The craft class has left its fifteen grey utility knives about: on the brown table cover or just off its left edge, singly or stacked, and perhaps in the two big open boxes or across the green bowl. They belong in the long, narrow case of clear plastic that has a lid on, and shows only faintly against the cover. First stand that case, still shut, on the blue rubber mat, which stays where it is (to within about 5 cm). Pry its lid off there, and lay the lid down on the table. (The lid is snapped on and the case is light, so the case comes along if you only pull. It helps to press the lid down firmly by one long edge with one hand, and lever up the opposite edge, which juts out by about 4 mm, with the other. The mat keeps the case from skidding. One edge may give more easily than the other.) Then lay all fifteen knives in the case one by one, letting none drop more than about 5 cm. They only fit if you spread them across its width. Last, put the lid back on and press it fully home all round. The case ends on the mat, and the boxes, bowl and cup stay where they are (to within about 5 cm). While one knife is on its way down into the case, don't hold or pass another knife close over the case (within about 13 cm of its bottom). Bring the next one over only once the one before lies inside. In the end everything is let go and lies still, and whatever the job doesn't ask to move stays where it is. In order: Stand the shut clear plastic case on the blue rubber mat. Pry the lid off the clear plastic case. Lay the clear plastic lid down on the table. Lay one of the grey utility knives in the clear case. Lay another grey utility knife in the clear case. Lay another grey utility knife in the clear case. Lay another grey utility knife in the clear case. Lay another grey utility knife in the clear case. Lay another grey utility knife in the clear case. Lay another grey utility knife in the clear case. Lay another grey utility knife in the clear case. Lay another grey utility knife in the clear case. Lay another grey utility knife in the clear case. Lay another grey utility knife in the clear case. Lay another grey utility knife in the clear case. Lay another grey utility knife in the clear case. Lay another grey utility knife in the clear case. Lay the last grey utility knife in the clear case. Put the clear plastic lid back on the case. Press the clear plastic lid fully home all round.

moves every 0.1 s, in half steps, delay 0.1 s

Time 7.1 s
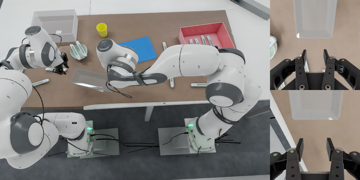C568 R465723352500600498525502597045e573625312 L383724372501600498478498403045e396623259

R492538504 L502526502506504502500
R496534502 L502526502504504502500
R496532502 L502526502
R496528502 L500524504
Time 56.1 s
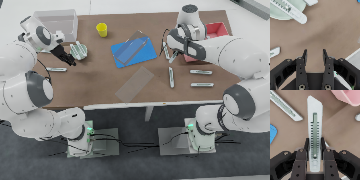C568 R558723402503600499580497440022e593618295 L390729385535592482585461466041e398619292

R408500552502506506490 L391514525505496518500
R410500550502506506490 L391512523503496518500
R410500550500506506490 L391512523503496518500
R410500550500506504490 L391510523503498518500
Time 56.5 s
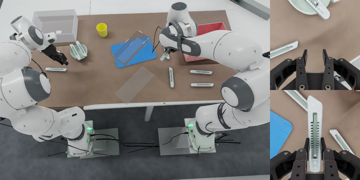C568 R545723406502600500578498437022e592618304 L376730388531594485588466468041e396619295

R408500550500506504490 L391510523505498518500
R408500548500506504490 L391510523505498518500
R408502548500506504490 L391510523503496518500
R408502548500506504490 L391510523503496520500
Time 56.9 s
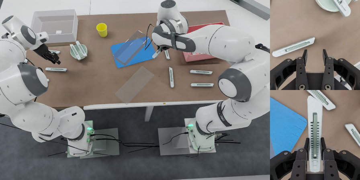C568 R533723411502600500575498434022e591620313 L362731390527596488591471470041e392620299

R406502546498506506490 L391508525503496520500
R406500546498506506490 L391508525503498518500
R406500548498506506490 L389508525503498518500
R406500548500506504490 L387508523503498518500
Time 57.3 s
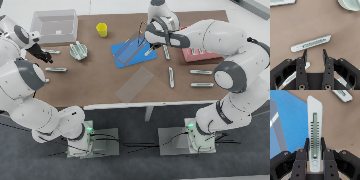C568 R521724415502600500573499432022e589624322 L348732393522597491593476473041e388621303

R404502548500506504490 L387508523503496518500
R404502546498506504490 L389508523503496518500
R404502546498506504490 L389506525503498518500
R406502548498506504490 L389506525503498518500
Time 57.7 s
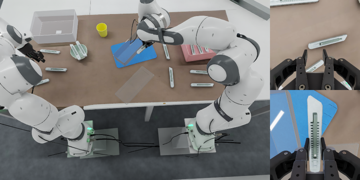C568 R509724419502600500570499429022e585629331 L333733395518598494595481476041e384623307

R406504550500506504490 L389506525503498518500
R406508552500506504490 L389506525503496518500
R412516548500506504490 L389506525503496518500
R416522547500506504490 L387506523503496518500
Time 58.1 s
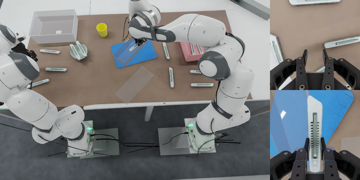C568 R497724423502600500567499426022e579636339 L319734398513599496597486479041e379626312

R432534539500504504490 L387504523503498518500
R449542534 L387504523503498518500
R467544527 L389510525503496520500
R479544523 L389516525503496520500
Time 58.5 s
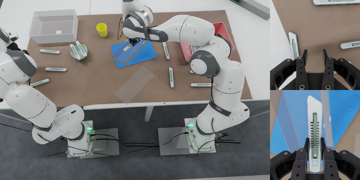C568 R488729426502600499565498424022e574643345 L305735400509600499598491482041e375629316

R485538521 L407532522501498518500
R485534519504498506490 L425544517499500514500
R483532519504498506490 L449556514498502510500
R485530517504498506490 L466558511498502510500
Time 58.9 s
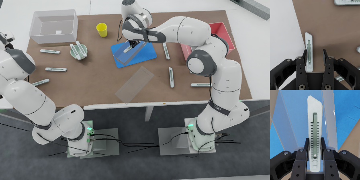C568 R488735427503600498565497424022e572646347 L294740402504600500599496484041e370633321

R487526515504498504490 L476546509500502510500
R487528513504498504490 L480536507500502510500
R487530513506498504490 L484526505500502508500
R487524513506498504490 L486516503502502508500
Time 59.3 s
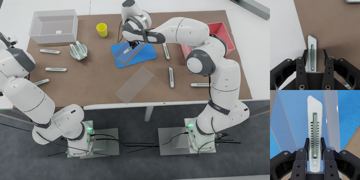C568 R488738427503600497565496424022e572647348 L292748403504600499599496485041e367636324

R487526513506498504490 L486514503502502508500
R490526512504498506490 L488514503502502508500
R490526512504498506490 L490514502502502508500
R492526510504498506490 L490516502502502508500
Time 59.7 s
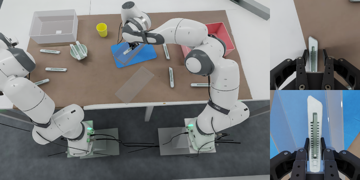C568 R487741428503600498565496424022e571648349 L292751403503600499599497485041e366637325

R492526510504498504490 L492516502502502506500
R492526510506498504490 L492516502502502506500
R492522510506498504490 L492514502502502506500
R492516510506498504490 L492508502502502506500
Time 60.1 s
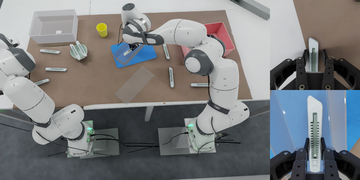C568 R487744428503600497565496424022e571649349 L292753403503600499599497485041e366638326

R492510510504498504490 L492504502502502506500
R492508512504498504490 L492500504502502506500
R492506512506498504490 L492500504502502506500
R492506512506498504490 L492500504502502506500
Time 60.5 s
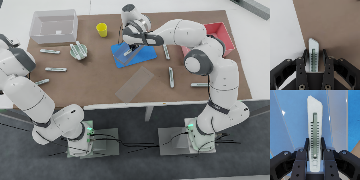C568 R487745428503600498565497424022e571649350 L291754403503600499599497485041e366638326

R494506508504498504490 L492500504502502506500
R496504504 L494500502502502506500
hold
hold
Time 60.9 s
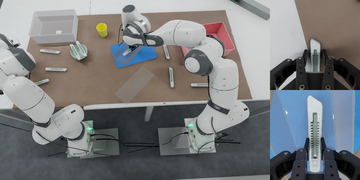C568 R486746429501600500565499424022e571650350 L290754404501600500599499484041e365638326

L502498496
L502498494
L504498494
L504498494
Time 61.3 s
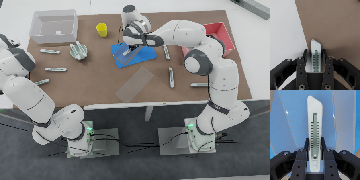C568 R486746429501600500565499424022e571650350 L290754404500600500599500483041e365638326

L504498494
L504498496
L502498496
hold
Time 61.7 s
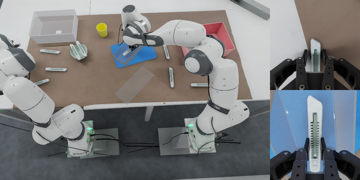C568 R486746429501600500565499424022e571650350 L290754404500600500599500483041e366638326

hold
hold
hold
hold
R500500500500500500515 L500494502500500500460
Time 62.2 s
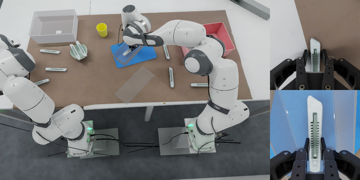C568 R486746429501600500566499425022e571650350 L291754404500600500599500484041e366638325

R500500500500500500515 L500492502500500500460
R500462498500500500515 L508446502500500500461
R500424498500500500511 L518406503498500500476
R510398498 L542396508498504500477
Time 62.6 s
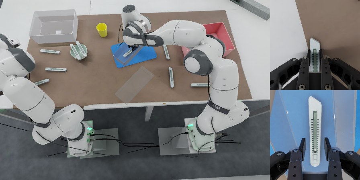C568 R486745429501600500566500425037e571649349 L291752404500600500599500484023e367637325

R522386495 L564402513498508498477
R520412493 L556436512500506498490
R538442494494494500500 L568462511498506498490
R554466494494488500500 L574478509498508500490
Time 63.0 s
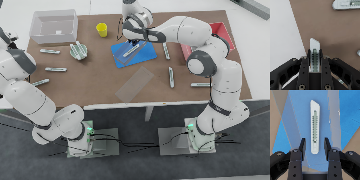C568 R488731430501600502566501425037e573644346 L297738406500600501598500481023e372632320

R570484495494486500500 L586480512498508500490
R580490491494486500500 L593474514498510500490
R583490485494486500500 L595470516500510500490
R581490483496486502500 L595468514500510500490
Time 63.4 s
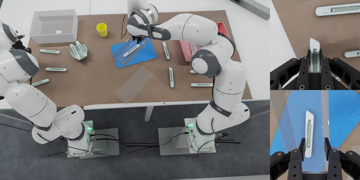C568 R497728431501600501572500430037e577641344 L309736408500600500597500477023e376629317

R579490483498486502500 L594468512500510500490
R577492483498484502500 L594468512498508500490
R577492481498484502500 L594468512498508500490
R575492481498486502500 L594468512498508500490
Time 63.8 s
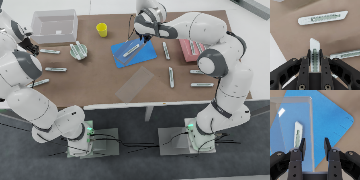C568 R508727432501600500577499436037e582636341 L323733411500600500596500473023e382626314

R575492483500486502500 L594468512498510498490
R573490483500486502500 L592468512498510498490
R573490483500486504500 L592468512498510500490
R573490483500486504500 L592468512498508500490
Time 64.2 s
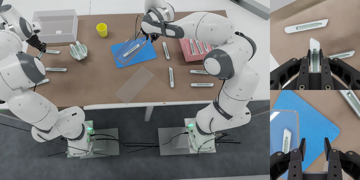C568 R520727432502600500582499442037e586632337 L337729414500600500595500468023e386624311

R575490485500484502500 L594468512498508500490
R575492485500484502500 L594470512500510500490
R573492485500486502500 L592472514500510500490
R571492487500486502500 L592476512498510498490
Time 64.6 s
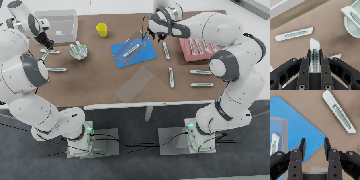C568 R531726432501600500586499449037e590629333 L351726416500600500593500464023e390623309

R573492487500486502500 L594480512498510498490
R573490489500486502500 L593482514498508498490
R573490489500486502500 L595486516498508500490
R573490489500486502500 L595488516498508500490
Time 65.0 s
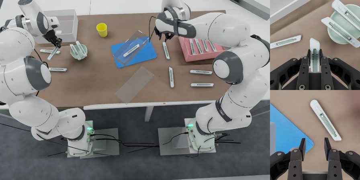C568 R542725432501600500590499456037e593626329 L365724419500600500592500460023e393622307

R573490489500486502500 L595490516498510500490
R573490489500486502500 L593490516498510498490
R571490489500486502500 L593490516498510498490
R570492491500484504500 L593490516498508498490
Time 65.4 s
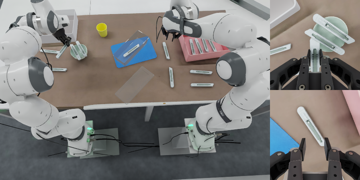C568 R554725432501600499593498463037e595624326 L379724422500600500590500456023e395622308

R570492491500484504500 L595490518498508500490
R572492491502484502500 L597490520498510500490
R568492491502484502500 L593490524498510500490
R568492491502486502500 L593490528498510498490
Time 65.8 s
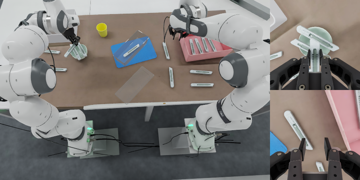C568 R565724432501600499596499471037e597623323 L394724423499600500587501452023e397622308

R569492489500486502500 L593492532498510498490
R566492491500486502500 L593496534498508498490
R568494491500486502500 L595500536496508498490
R568496493500486504500 L596502538496510498490
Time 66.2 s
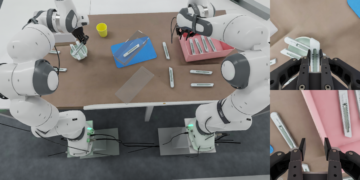C568 R577724432501600499598499479037e599622321 L407723425499600501585501448023e399622309

R566498493502486504500 L594502538496510498490
R566500493502486504500 L596500540496510498490
R566502493502486502500 L598500540496508500490
R564502491500486502500 L596500538496508500490
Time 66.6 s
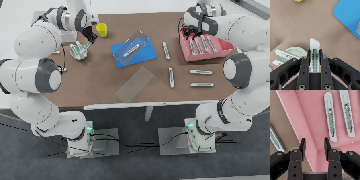C568 R588724432501600499599499486037e601622320 L421723427500600502583501444023e401624313

R562504493500484502500 L598500538494508498490
R564506493500484502500 L598502538494510498490
R564508495502484502500 L596502540494510498490
R564510495502486502500 L598502540496510498490
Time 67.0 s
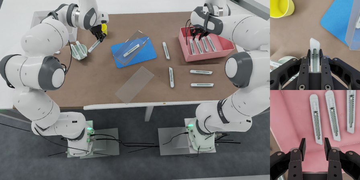C568 R599726432501600499600499494037e603622319 L435723430499600501580501440023e403626318

R564510497502486502500 L598504540496508498490
R564512497500486502500 L600504538496508500490
R564512499500484502500 L600502538496508500490
R564514501500484502500 L600502538496510500490
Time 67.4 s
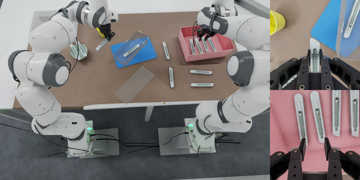C568 R610727432501600499600499502037e605622319 L449723433499600501577501436023e406629323

R564516503500484502500 L600504540494510498490
R564520505500484502500 L600504540494508498490
R566522507500484502500 L600506540494508498490
R566524509500484502500 L602506540496508500490
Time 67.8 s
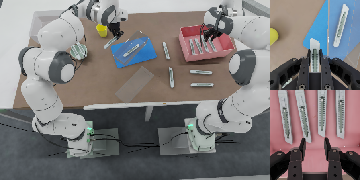C568 R621728431501600500600499510037e606622319 L463723436500600501574501433023e410633330

R566528509500484502500 L602506538496508500490
R566528511498484502500 L604506538496508500490
R562536513498484502500 L602506538496508498490
R559542514498484502500 L602508538494508498490
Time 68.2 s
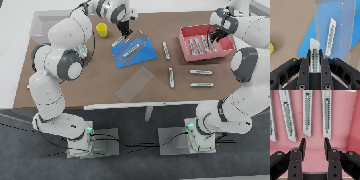C568 R631731430501600500598499518037e609622321 L477723439499600501571501429023e416640336

R545554518500490502500 L600514538494510498490
R531564517500494502500 L600518540496510500490
R515570517 L588530538496508500490
R505572514 L575538533496504500490
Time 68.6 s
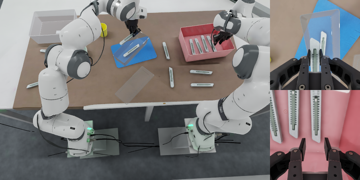C568 R638738431500600500598500522037e612624324 L491724441499600501567501426023e422648342

R502552510 L549550528
R502532508 L527556523
R502516506 L509552520
R504508506 L503544518
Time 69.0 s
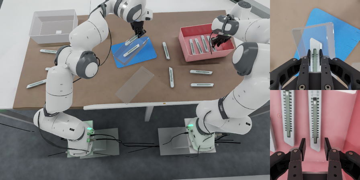C568 R638745432499600500598501522037e613626328 L498731443499600499566500425023e428656347

R504512506 L503538520
R502518504 L505536520
R502524504 L505538520
R502530504 L505542520
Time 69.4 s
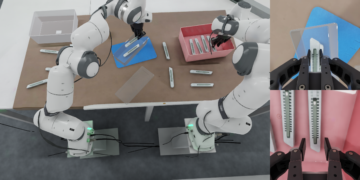C568 R638746432499600500598501522037e614626328 L498735444499600499566500425023e428659348

R504530506 L503542518
R504528506 L503540518
R504526506 L503536516
R504524506 L501532516
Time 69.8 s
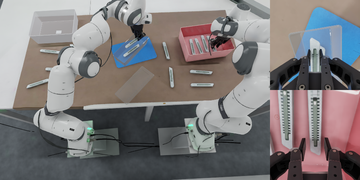C568 R638748432499600500598501522037e614627329 L498740445499600499566499425023e428660349

R504522504 L501530514
R504522504 L501530514
R504520504 L501528514
R502516504 L501524512
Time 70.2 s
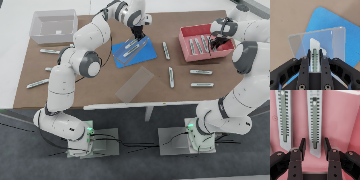C568 R638750432498600500598501522037e614627330 L498742446499600499567499425023e428661350

R502514504 L501518512
R504512506 L502514510
R504510506 L502512510
R504510506 L502512510
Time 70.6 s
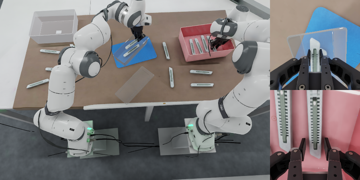C568 R638751432498600500598501522037e614627330 L498743446499600499567499425023e429662350

R502510506 L504512510
R500508506 L504510506
R500504506 L506504504
R498498506 L506500504
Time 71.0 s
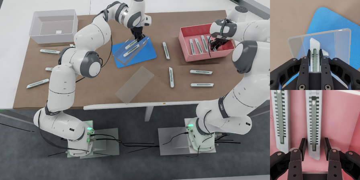C568 R639752432500600500597501523037e615628331 L497745447499600499567500426023e429663350

R498498506 L504496504
R500498506 L502496504
R500498504
hold
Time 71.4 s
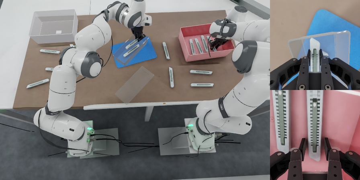C568 R638752432500600500597500524037e615628331 L498745448499600500566500425023e429663350

L500500496
L500500494
L500500494
L498498494
L498498494
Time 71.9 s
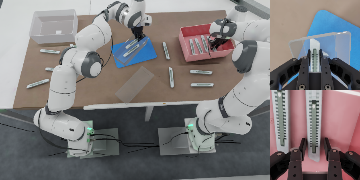C568 R638752433500600500597500523037e615628332 L498745448499600500566500425023e429664350

L500498496
L500498496
hold
R500498498498500500463 L502498498500500498518
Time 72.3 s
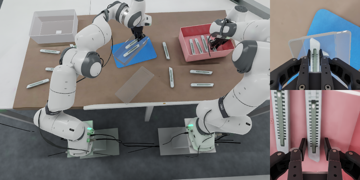C568 R638752433500600500597500523037e615628332 L498745448499600500566500425023e429664350

R500496498498500500463 L502498498500500498518
R500450500500500500463 L500452498500500498518
R500406500500500500477 L500404498500500498510
R500382498500500500477 L484394489
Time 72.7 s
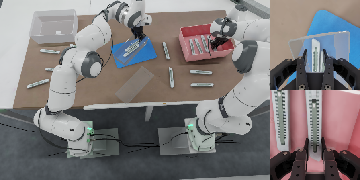C568 R639750433500600499597501523023e615628331 L498743448500600499566500425041e429663350

R498370494502500500477 L471404483
R494374490 L459430474500502500500
R490414490 L463464476
R466430489502502504490 L445486466498504502500
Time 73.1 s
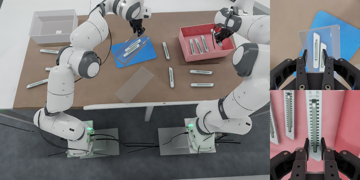C568 R640733433501600498597499522023e613625326 L496729447501600500566500425041e428658348

R444438488502504504490 L430498457498506502500
R446454490502504506490 L442502462
R430464487504510504490 L432502457
R419474485504514506490 L424502451500504498500
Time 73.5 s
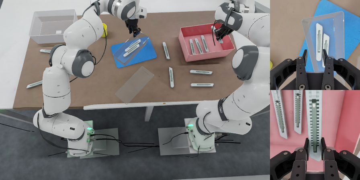C568 R636726433502600498598498521023e610623323 L488727444499600499564499424041e423651345

R403484480504518506490 L416506444502506498500
R393490475502518506490 L406506440502506500500
R389492469502518506490 L405506436502506500500
R391492467504518506490 L405504434504506500500
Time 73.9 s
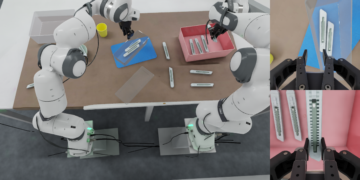C568 R625724433502600498599498513023e608622321 L477728440500600498563498422041e416643339

R393492466504518506490 L407504434504506500500
R395492466504518506490 L407506434504506500500
R397492468504518506490 L407506432504506500500
R397494468504518506490 L409508434504506500500
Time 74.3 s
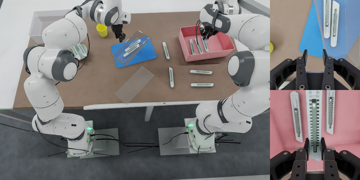C568 R610723431502600498600498504023e604621319 L464728433500600497561498420041e410634331

R397494468504518506490 L409508434504506500500
R399494468504518506490 L409508436506506500500
R399494468504518506490 L409508436506506500500
R399494468504518506490 L409508436506506500500
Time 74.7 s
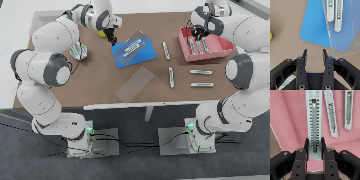C568 R597723430502600498600498495023e602621317 L451728427501600497558497419041e406628322

R399494468504518506490 L407506436506504500500
R399494468504518506490 L407506438506504502500
R401494468504518506490 L407506438506506502500
R401494470504518506490 L409508438506506502500
